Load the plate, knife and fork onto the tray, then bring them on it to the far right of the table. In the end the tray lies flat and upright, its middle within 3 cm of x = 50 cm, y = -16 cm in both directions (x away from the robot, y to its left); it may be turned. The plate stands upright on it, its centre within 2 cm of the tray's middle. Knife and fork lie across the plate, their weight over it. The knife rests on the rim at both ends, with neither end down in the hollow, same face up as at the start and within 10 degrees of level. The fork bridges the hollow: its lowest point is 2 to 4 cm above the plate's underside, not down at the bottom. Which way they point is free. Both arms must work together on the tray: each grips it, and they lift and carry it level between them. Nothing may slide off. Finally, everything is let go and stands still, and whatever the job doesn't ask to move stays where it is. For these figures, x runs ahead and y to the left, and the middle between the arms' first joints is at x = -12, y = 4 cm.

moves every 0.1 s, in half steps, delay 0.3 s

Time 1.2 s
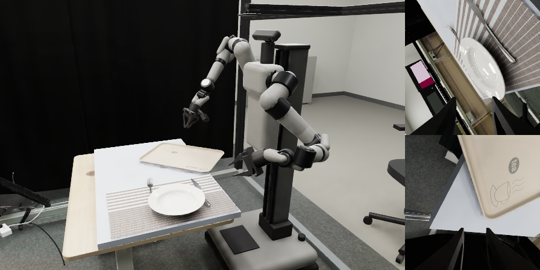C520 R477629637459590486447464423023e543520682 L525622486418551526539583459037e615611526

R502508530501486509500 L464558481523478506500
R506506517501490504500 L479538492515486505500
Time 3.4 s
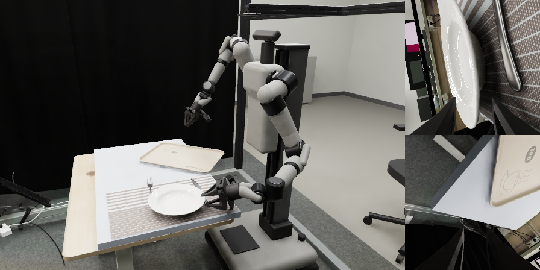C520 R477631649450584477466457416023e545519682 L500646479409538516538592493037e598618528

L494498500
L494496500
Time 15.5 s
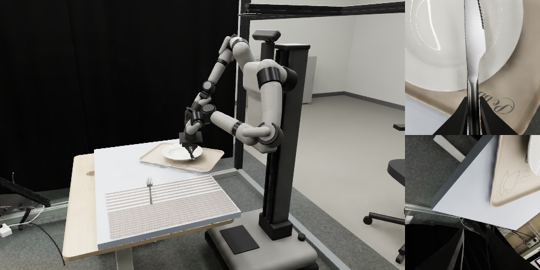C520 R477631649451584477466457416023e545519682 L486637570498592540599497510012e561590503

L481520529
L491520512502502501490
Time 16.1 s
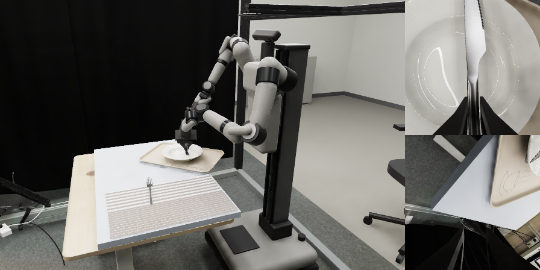C520 R477631649451584477466457416023e545519682 L481641587498592539600499506012e550593513

L495492502
L496494501
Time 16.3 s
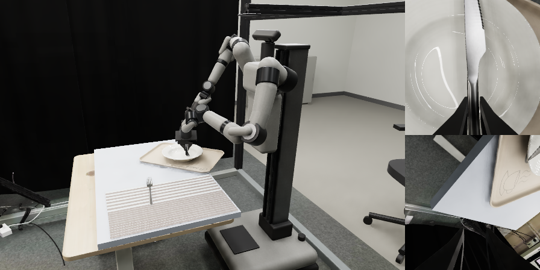C520 R477631649451584477466457416023e545519682 L481642587498592539600499506012e550593513

L496494501
L498496499
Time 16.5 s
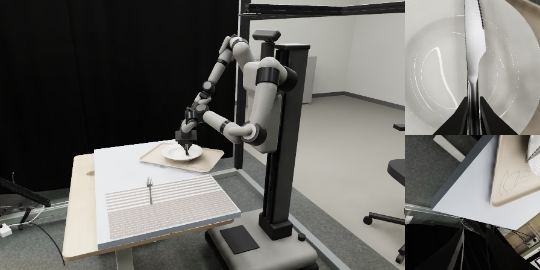C520 R477631649451584477466457416023e545519682 L481642587499592540600499506012e550593513

hold
hold
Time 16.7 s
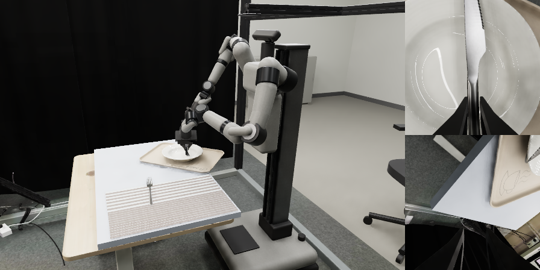C520 R477631649451584477466457416023e545519682 L481642587498592540600499506012e550593513

L497508501
L497520501
L497524501
L502528501
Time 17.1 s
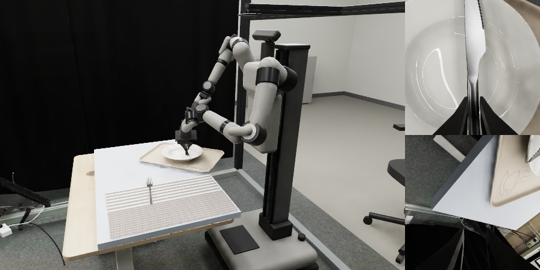C520 R477631649451584477466457416023e545519682 L481641587498592540600499506012e550593513

L499516502
L499506502
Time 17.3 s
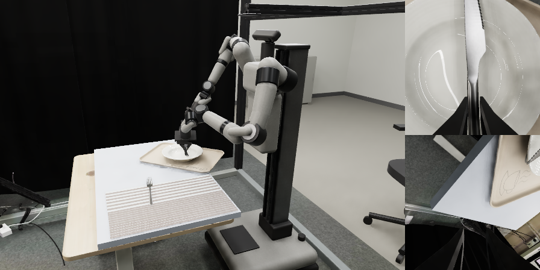C520 R477631649451584477466457416023e545519682 L480643587498591540600500506012e550594514

hold
L501504498
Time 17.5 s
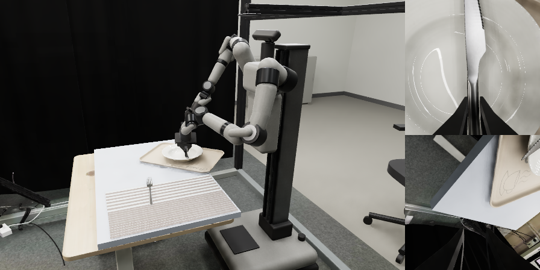C520 R477631649451584477466457416023e545519682 L480645588498591541600499506012e550594514

L501504498
L501504498
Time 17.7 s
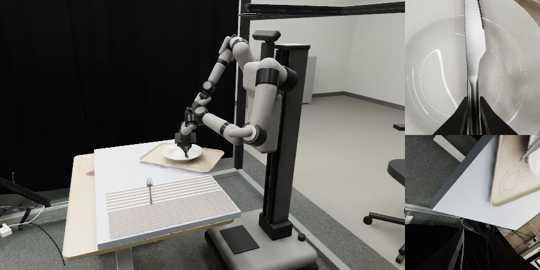C520 R477631649451584477466457416023e545519682 L480645588498591541600499506012e550595515

L503504499
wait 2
L502502501500500500520
L502502501500500500520
L502502501500500500517
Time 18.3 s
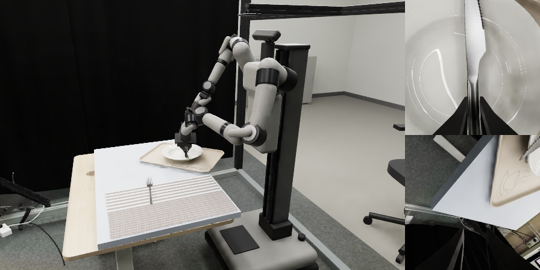C520 R477631649451584477466457416023e545519682 L480645588498591541600499506012e550595515

hold
hold
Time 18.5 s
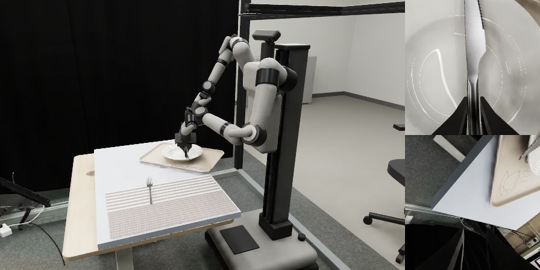C520 R477631649451584477466457416023e545519682 L480645588498591541600499506021e550595515

hold
hold
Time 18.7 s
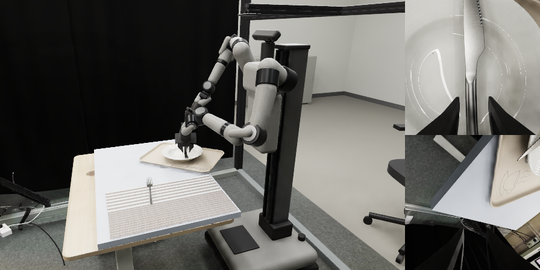C520 R477631649451584477466457416023e545519682 L480645588498591541600499506030e550595515

L498478499
L498456499
L491436473500496500500
L481428446498494499500
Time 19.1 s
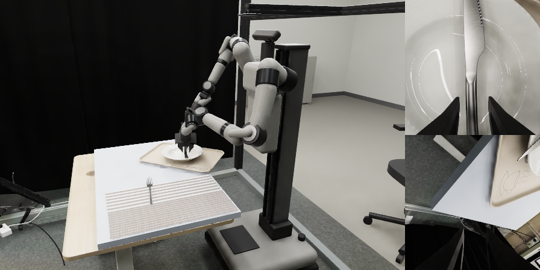C520 R477631649451584477466457416023e545519682 L480645588498591541600499506030e550594515

L467460403498492499500
L462490382498494499500
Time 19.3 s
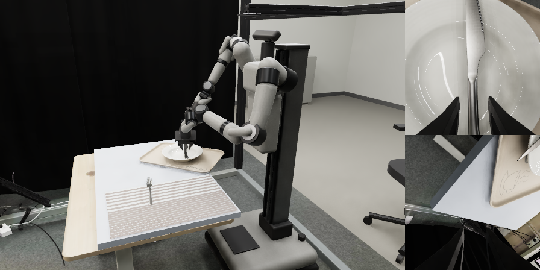C520 R477631649451584477466457416023e545519682 L480640588497591541600500506030e550593514

L463510369497494497500
L468518373498494493500e519472460
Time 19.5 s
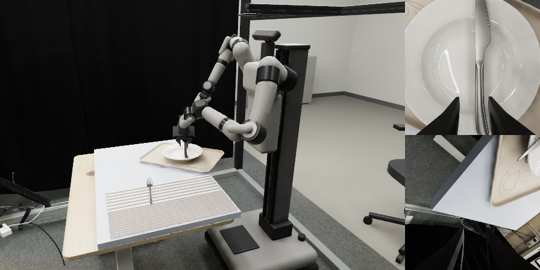C520 R477631649451584477466457416023e545519682 L475632580494591541600502509030e550590509

L466514377500494494500e512470466
L460508370499494497500
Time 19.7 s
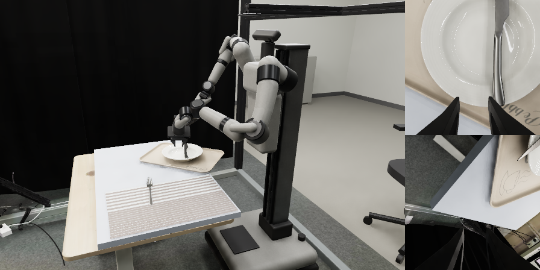C520 R477631649451584477466457416023e545519682 L471632570493591541599503511030e552588506

L454500370497494501500
L461502375499496497500
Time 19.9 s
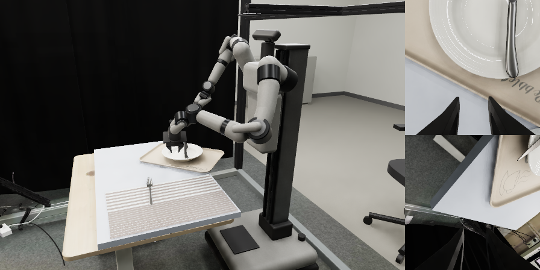C520 R477631649451584477466457416023e545519682 L468634558495591541599500513030e553586503

L462504377501496496500
L457500378501494498500
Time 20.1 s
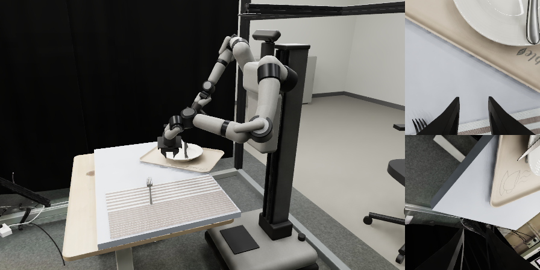C520 R477631649451584477466457416023e545519682 L463635545493591540599501515030e554584501

L459500391500494500500e463462503
L460502405e451458512
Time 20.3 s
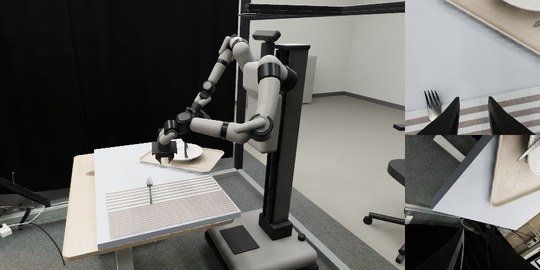C520 R477631649451584477466457416023e545519682 L459636532493591540599501517030e553582500

L467516433500496500500
L474534465
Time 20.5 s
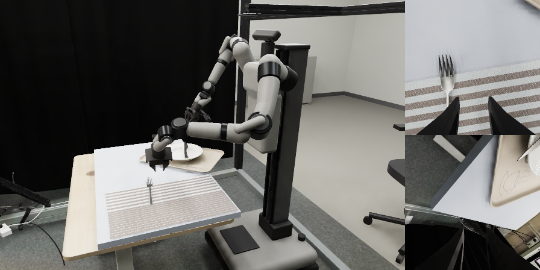C520 R477631649451584477466457416023e545519682 L455638516493592540598499520030e550579500

L486536497
L493526508
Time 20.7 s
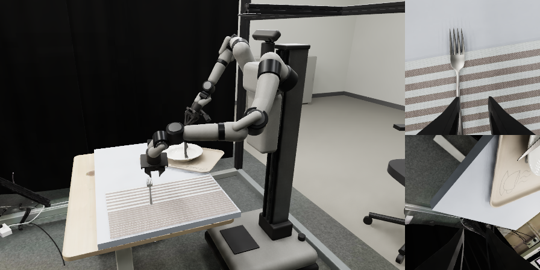C520 R477631649451584477466457416023e545519682 L453639509492591540598499521030e547577501

L495508502
hold
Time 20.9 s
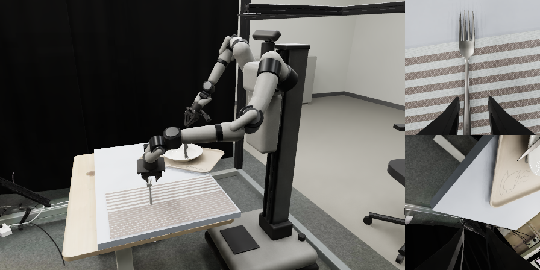C520 R477631649451584477466457416023e545519682 L451642506492591540598499522030e544576503

hold
hold
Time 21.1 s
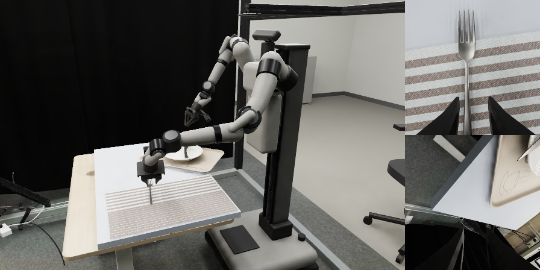C520 R477631649451584477466457416023e545519682 L450645507492591540598499521030e542577504

L492514497
L488528498
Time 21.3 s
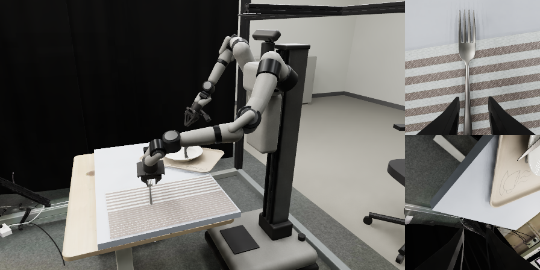C520 R477631649451584477466457416023e545519682 L450645507492591540598499521030e542577505

L490538505
L488534509
L489524507
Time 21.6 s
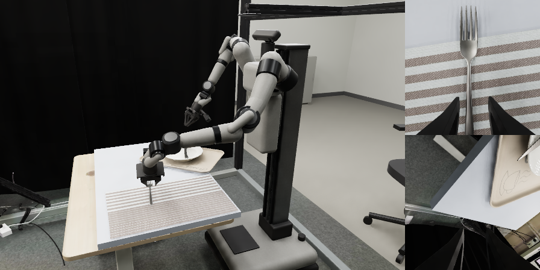C520 R477631649451584477466457416023e545519682 L450649506492591540598499522030e540577507

L493516506
L493504506
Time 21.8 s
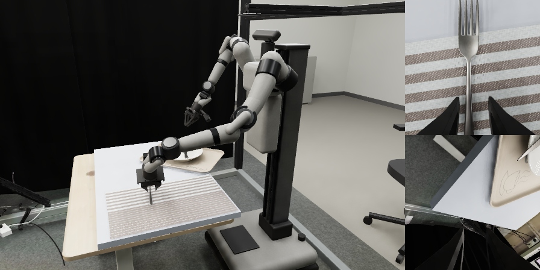C520 R477631649451584477466457416023e545519682 L450652506492591540598499522030e538577509

L498502506
hold
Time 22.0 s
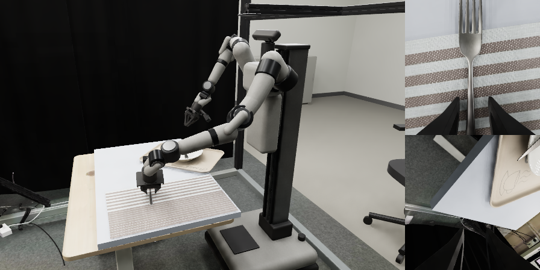C520 R477631649451584477466457416023e545519682 L449654506492591540598499522030e536577511

hold
hold
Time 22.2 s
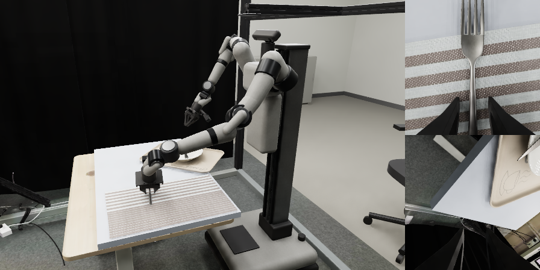C520 R477631649451584477466457416023e545519682 L448654507491591540598500522030e535576512

L498500499500500500470
L500500500500500500470
L502502501500500500483
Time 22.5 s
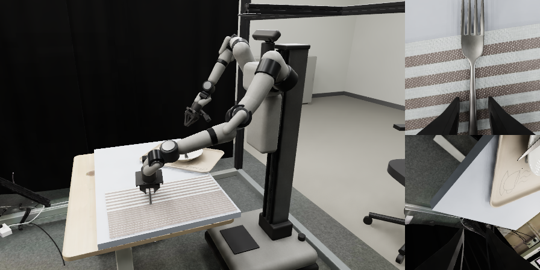C520 R477631649451584477466457416023e545519682 L448654507491591540598500522030e535576512

L503500499500500500494
L502502494500498500494
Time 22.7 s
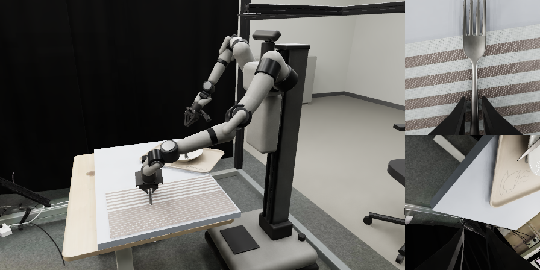C520 R477631649451584477466457416023e545519682 L448654507491591540598500522012e535576512

L501502496500500500494
L500478500
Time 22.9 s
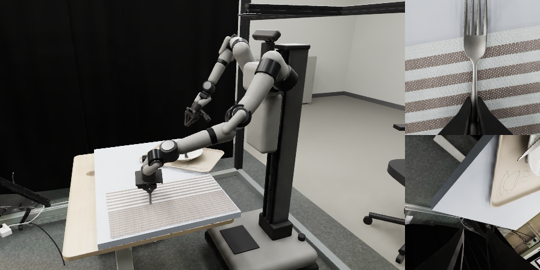C520 R477631649451584477466457416023e545519682 L448654507492591540598500521007e534576512

L500456500
L503422514500504500494
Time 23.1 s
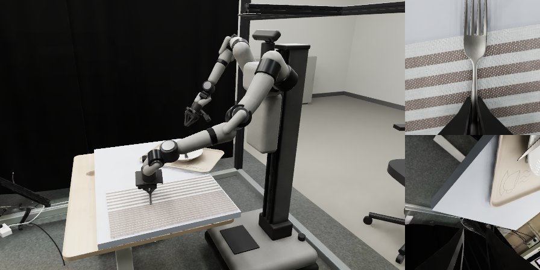C520 R477631649451584477466457416023e545519682 L448654507491591540598500521007e535576512

L509400522
L520420567497506501494
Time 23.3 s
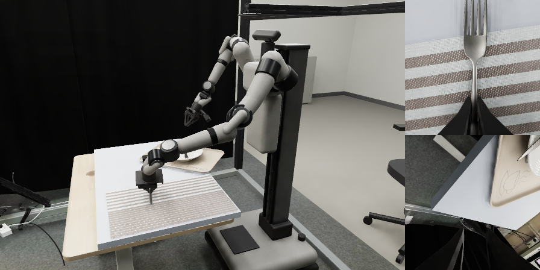C520 R477631649451584477466457416023e545519682 L448653508492591540598500521007e536576510

L528450599497506501494
L535482621500506500494
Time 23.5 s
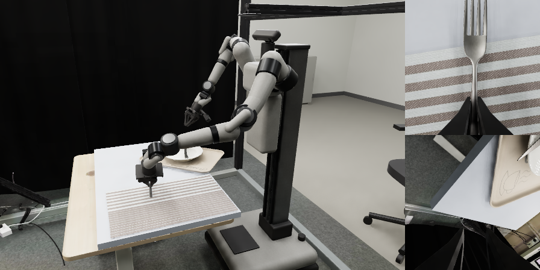C520 R477631649451584477466457416023e545519682 L449645510492591541598500521007e540575506

L537496626503506499494
L534496628
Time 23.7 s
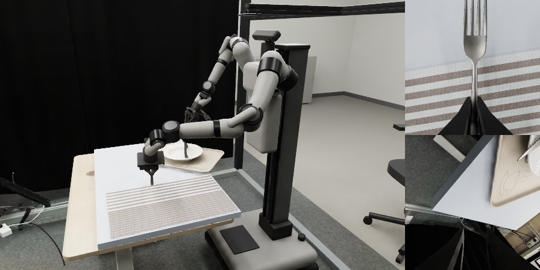C520 R477631649451584477466457416023e545519682 L450637517492592539598501519007e545574502

L530494628500504500494
L529492632500506500494
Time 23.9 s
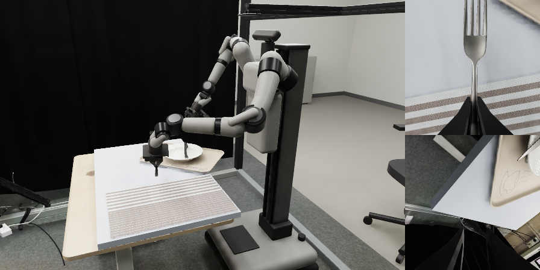C520 R477631649451584477466457416023e545519682 L454636531493591540599500517007e547575501

L528492638502508501494
L526490637501506503494
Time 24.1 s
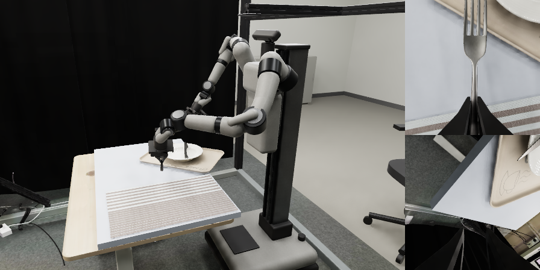C520 R477631649451584477466457416023e545519682 L457636542494592540599499516007e548576501

L526492637501506503494
L525492635501506503494
